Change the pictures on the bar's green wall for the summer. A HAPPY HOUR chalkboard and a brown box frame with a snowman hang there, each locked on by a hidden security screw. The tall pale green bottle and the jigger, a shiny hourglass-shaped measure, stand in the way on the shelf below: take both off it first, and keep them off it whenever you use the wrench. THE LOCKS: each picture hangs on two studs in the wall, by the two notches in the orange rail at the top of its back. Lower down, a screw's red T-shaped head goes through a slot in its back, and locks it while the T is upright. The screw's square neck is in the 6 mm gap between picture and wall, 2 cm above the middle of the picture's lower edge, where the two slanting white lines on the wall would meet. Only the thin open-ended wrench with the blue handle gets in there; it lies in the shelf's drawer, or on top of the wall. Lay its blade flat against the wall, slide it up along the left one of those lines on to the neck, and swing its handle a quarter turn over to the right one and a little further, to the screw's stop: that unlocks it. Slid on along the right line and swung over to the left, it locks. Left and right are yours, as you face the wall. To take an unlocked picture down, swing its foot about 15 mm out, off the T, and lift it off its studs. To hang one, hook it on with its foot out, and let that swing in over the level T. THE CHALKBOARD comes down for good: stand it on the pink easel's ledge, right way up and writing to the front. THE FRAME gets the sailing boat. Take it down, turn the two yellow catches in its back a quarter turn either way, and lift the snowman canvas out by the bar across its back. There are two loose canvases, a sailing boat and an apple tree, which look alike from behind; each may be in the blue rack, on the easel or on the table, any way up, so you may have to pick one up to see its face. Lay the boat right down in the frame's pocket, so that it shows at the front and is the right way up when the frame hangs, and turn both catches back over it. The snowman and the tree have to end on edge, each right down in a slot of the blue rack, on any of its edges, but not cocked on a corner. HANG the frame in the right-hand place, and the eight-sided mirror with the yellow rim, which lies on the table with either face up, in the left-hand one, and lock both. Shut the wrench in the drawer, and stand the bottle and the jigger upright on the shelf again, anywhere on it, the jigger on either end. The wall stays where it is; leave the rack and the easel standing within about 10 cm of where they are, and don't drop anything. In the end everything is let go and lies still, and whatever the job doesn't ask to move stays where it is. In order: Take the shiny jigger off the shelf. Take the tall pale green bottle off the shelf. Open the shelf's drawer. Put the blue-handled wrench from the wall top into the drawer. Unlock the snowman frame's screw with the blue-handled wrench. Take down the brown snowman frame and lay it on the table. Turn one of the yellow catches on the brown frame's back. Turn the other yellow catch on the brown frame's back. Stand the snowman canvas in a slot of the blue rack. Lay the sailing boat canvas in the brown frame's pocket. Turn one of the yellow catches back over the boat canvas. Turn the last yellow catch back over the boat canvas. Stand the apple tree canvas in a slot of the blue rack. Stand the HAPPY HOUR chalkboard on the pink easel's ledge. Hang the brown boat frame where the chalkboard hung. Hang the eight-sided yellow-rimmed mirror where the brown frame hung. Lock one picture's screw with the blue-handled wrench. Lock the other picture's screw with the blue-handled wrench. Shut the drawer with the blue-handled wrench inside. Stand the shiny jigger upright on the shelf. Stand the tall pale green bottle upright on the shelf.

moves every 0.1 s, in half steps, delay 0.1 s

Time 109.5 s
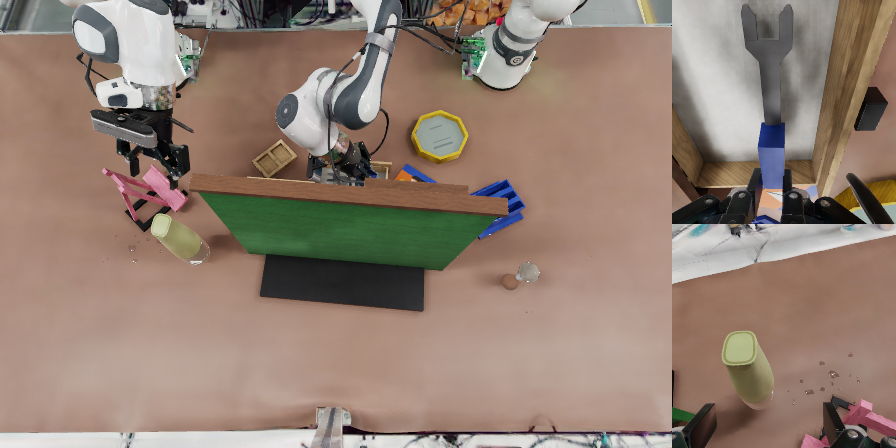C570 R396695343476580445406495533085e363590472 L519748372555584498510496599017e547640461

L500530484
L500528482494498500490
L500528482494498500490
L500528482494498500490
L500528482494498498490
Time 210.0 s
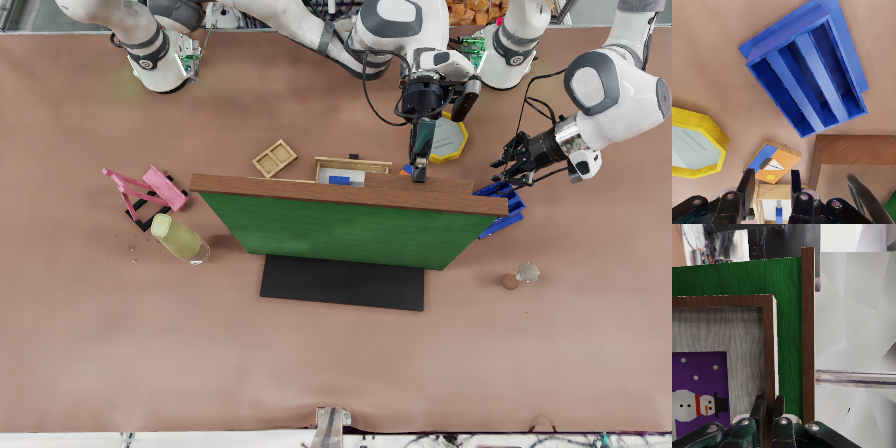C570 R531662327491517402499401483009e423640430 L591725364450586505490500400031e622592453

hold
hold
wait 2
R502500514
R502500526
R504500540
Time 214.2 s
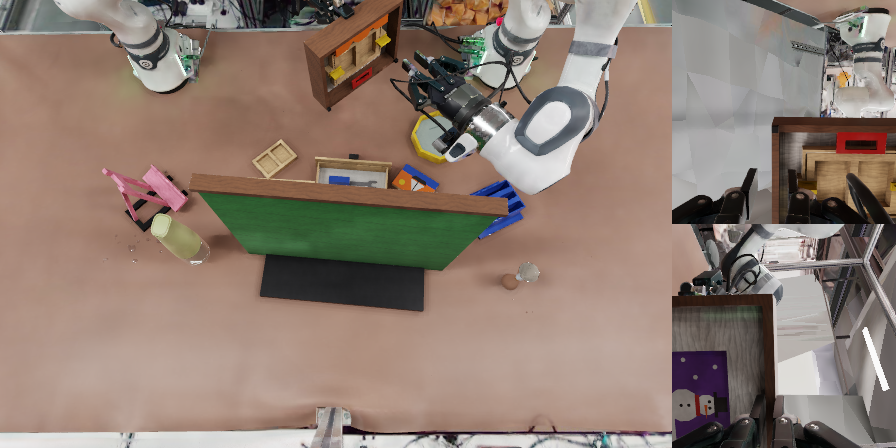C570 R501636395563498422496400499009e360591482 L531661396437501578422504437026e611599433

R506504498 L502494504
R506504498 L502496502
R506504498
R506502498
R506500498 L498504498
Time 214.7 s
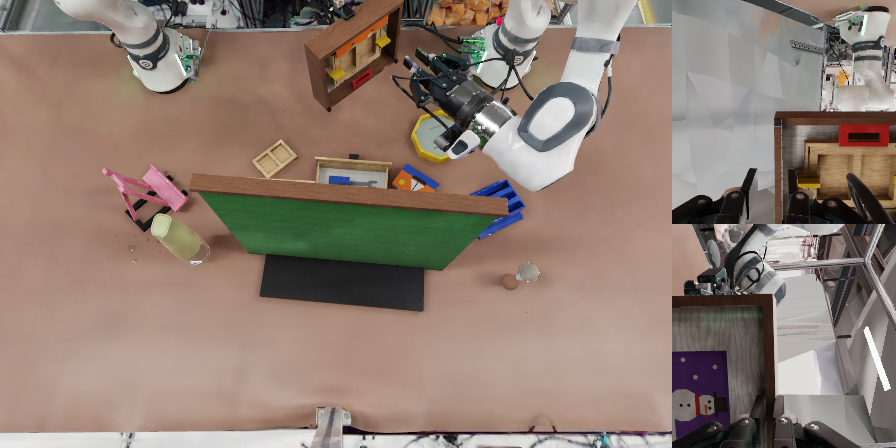C570 R501637395563499422496400499009e361591482 L532660396437501577423503437026e612598434

R504496498 L496504498
R504494498 L496504498
R504494500 L498504498
R504494500 L498504496
R502496498 L498504496
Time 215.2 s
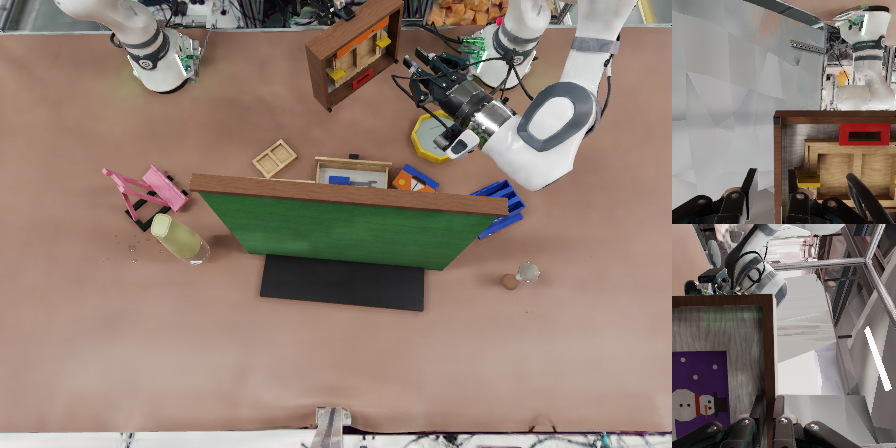C570 R502637395563499422496400498009e361591482 L532660396437501578423503437026e612598434

R502498498 L500504498
L500502498
hold
hold
hold
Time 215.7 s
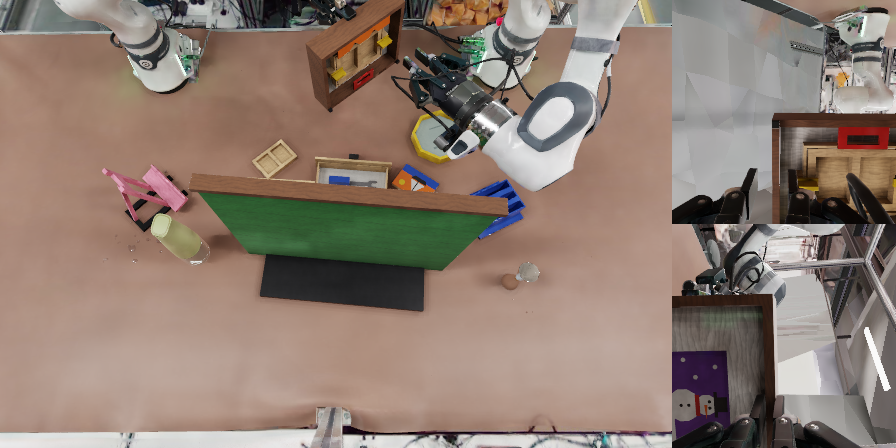C570 R502637395563499422496400499009e361591481 L532660396437501577423504437026e612598435

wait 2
L490500510
L482500522
L472500532
L468496538
L476494532
L484490524
L492490518
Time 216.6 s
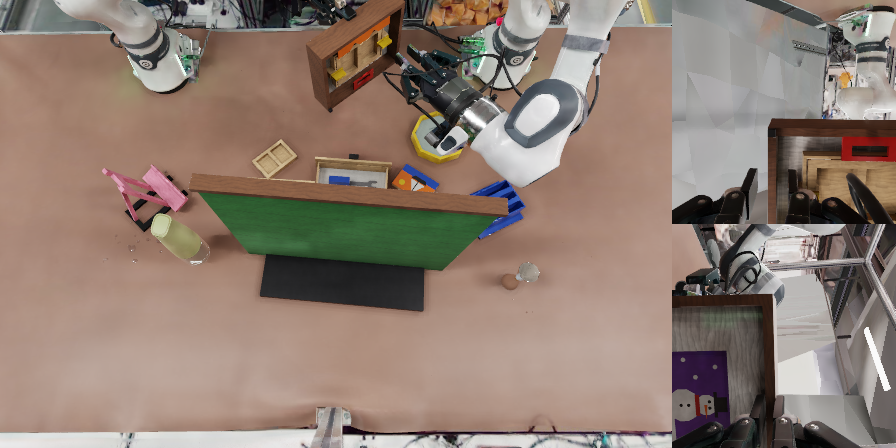C570 R502637395563499422496400499009e361591481 L528661400438501578422504438026e611598435

L494490512
L494490510
L494492510
L496492510
L498494508
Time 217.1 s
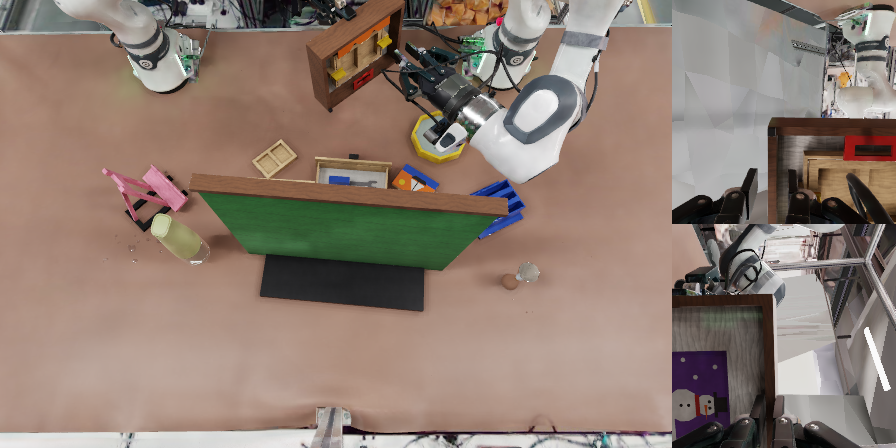C570 R502637395563499422496400499009e361591481 L527660401437501578422504437026e611597437

L502496504
L500500502
L496502504
L492502506
L490502510
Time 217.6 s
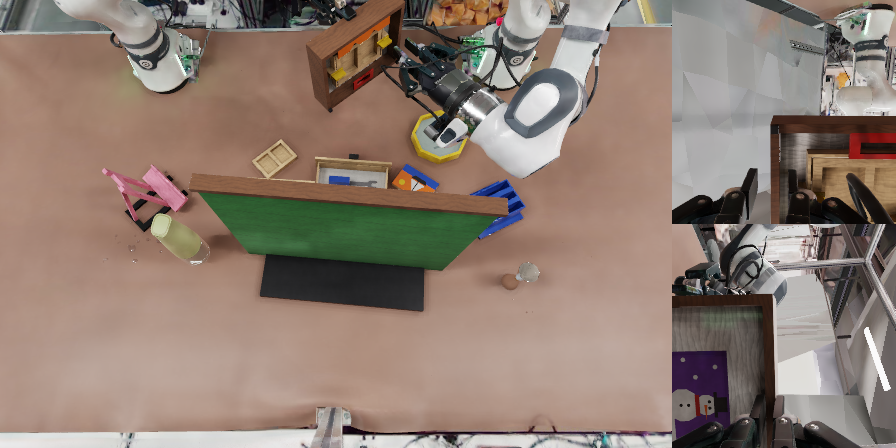C570 R502637395563499422496400499009e361591481 L527659402437501577423504437026e612596439

L490500510
L490500510
L490500510
L490500510
L488500512
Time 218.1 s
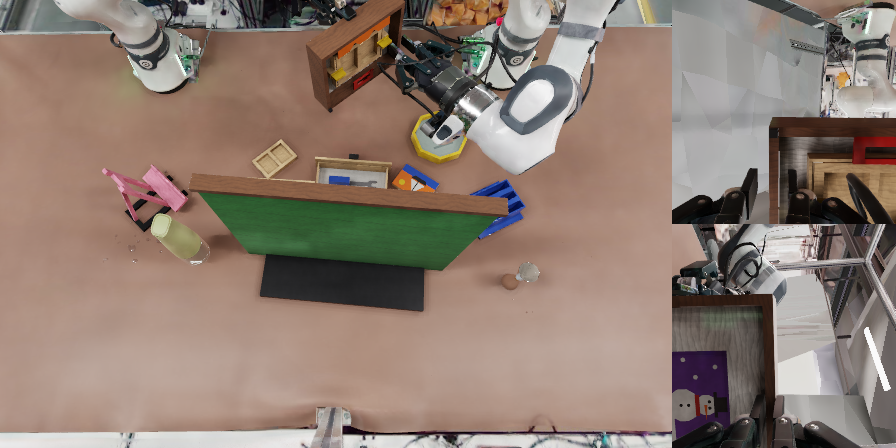C570 R502637395563499422496400499009e361591481 L525660404436501577423504436026e612596440

L488500512
L488500512
L490500512
L492502508
L494502504
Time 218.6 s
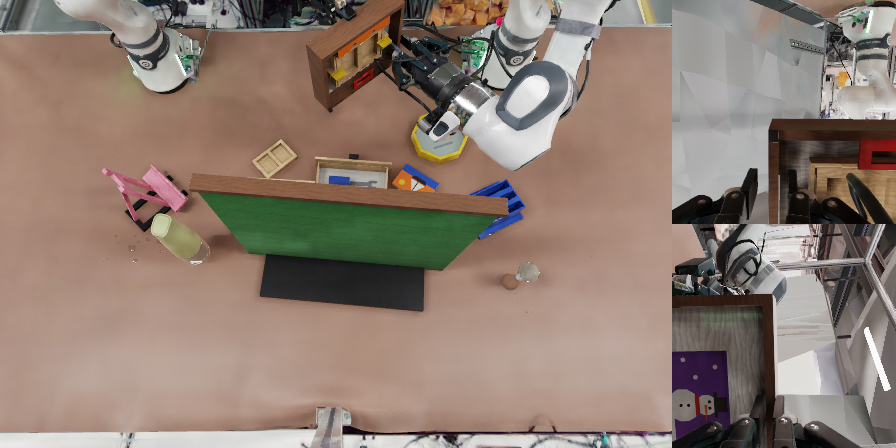C570 R502637395563499422496400499009e361591481 L524660406436501577423504436026e612595441

L494500502
L496500500
L496500500
L496500500
L498500498500502500474
L500500496500502500474
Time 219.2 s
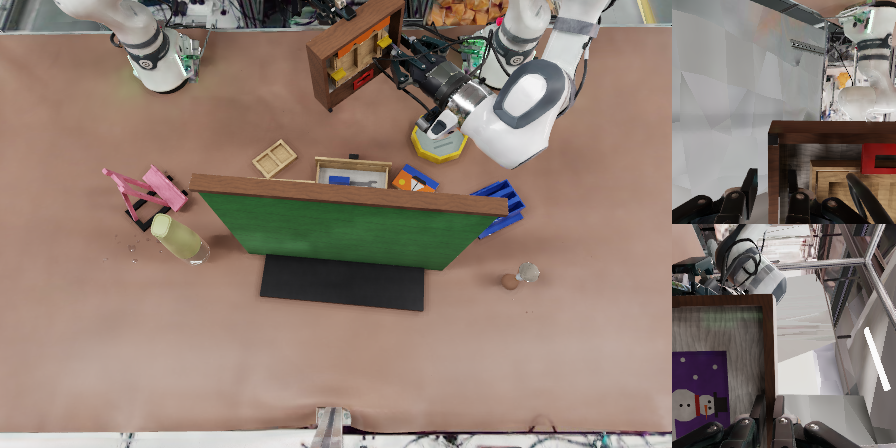C570 R502637395563499422496400499009e361591481 L523660407437501577423504437025e612595441

L502500494500502500475
L502500494500502500491
L504500492500502500491
L504500492500502500492
L504500494
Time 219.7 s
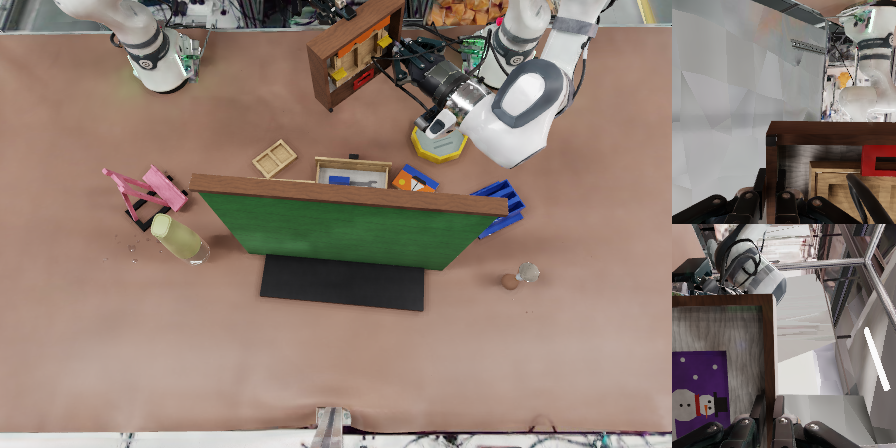C570 R502637395563498422496400499009e361591481 L523660407437501578423504437008e611595441

L504502494
R500504504 L504502496
R500504504 L504502496
R500504504 L504504496
R500504504 L504504496
R500504504 L504504498
R500504504 L504504498
R500504504 L504504498
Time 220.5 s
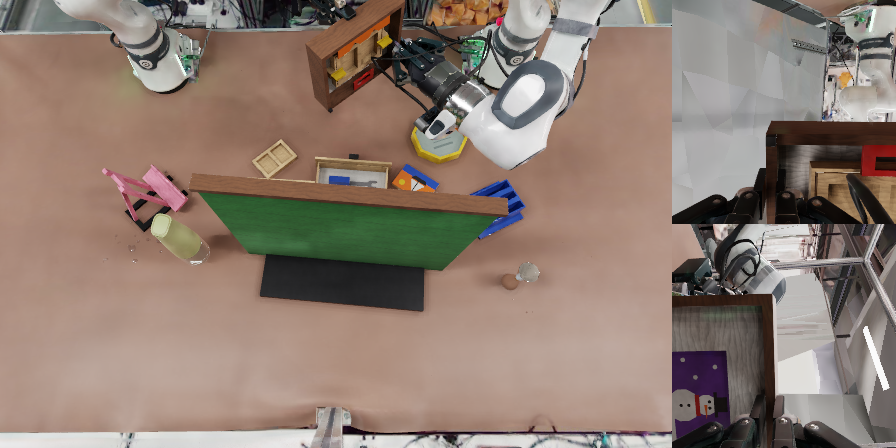C570 R502636394563498422496400499009e361591481 L523659407438501578422504438008e611596441

R500504504 L504504498
R500504504 L504504498
R500504504 L504504500
R500504504500498500522 L502504500
R500504504500498500522 L502504500
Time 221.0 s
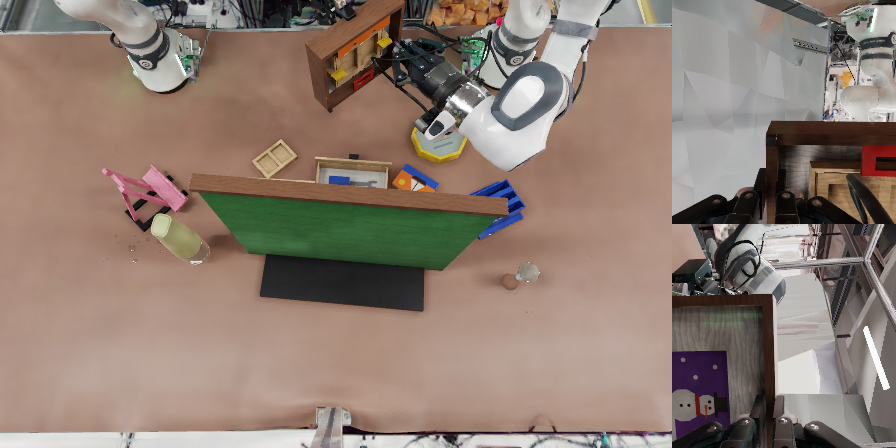C570 R502636394563498422496400499009e361591481 L523659407438501578422504438008e611596440

R500504504500498500522 L502504500
R498504502500498500513 L500500502
R496504498 L494494508
R496504498 L492492512
R496504498 L492492512
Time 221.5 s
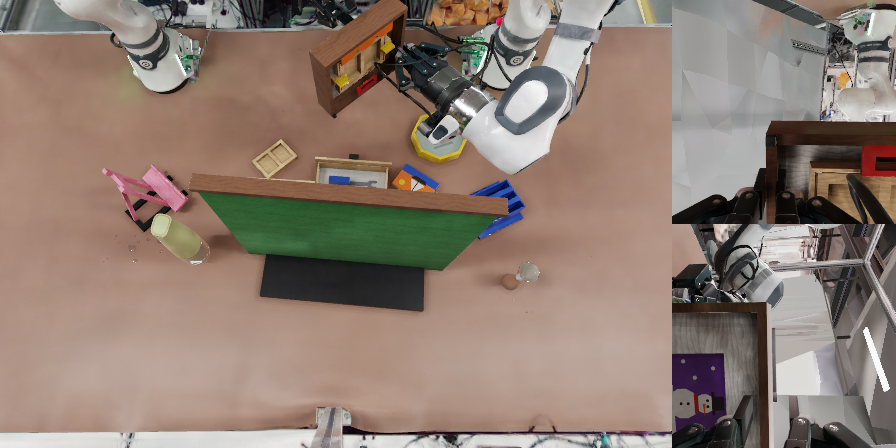C570 R502636395563498423496400499031e361591481 L524661405437501578423505437008e611596439

R496502498 L492492512
R498502498 L494492510
R498500498 L496494506
R498498496 L500494504
R498498496 L502494502
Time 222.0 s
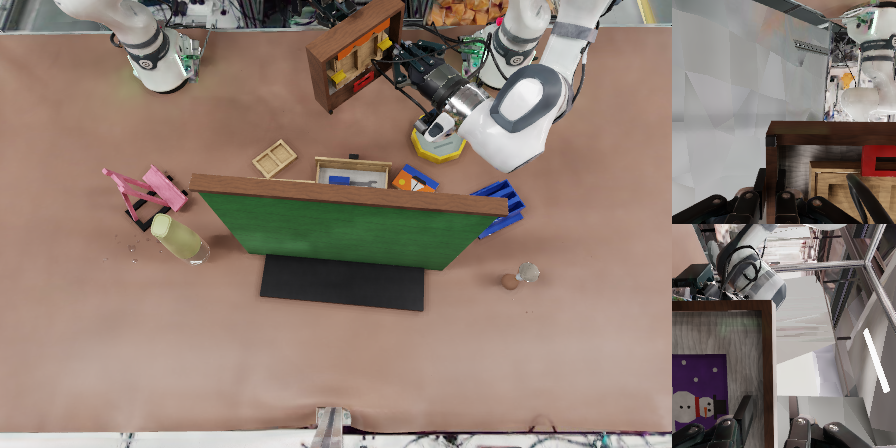C570 R502637395564498423496400499031e361591481 L523660407438501579421504438008e611596439

R498498496 L502494500
L502496500
hold
hold
R492498508
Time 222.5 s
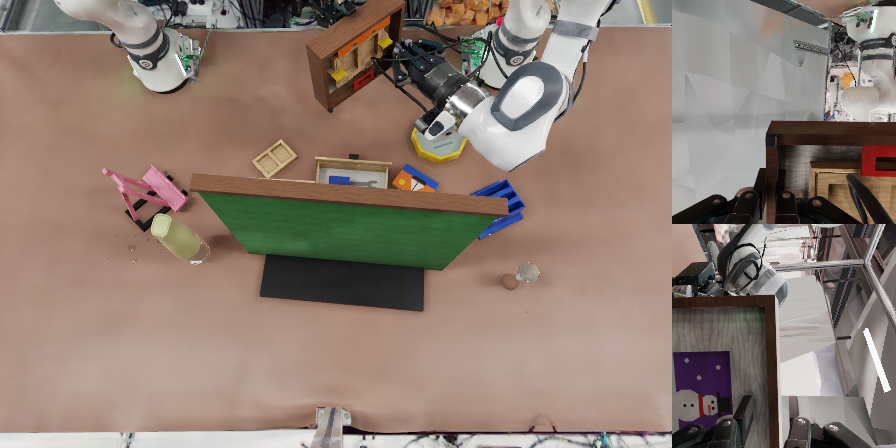C570 R502637395564498423496400499031e361591482 L523660407438501579421504438008e611596440

R486498516
R480498524
R474498528
R472500534
R470500536
R472502536
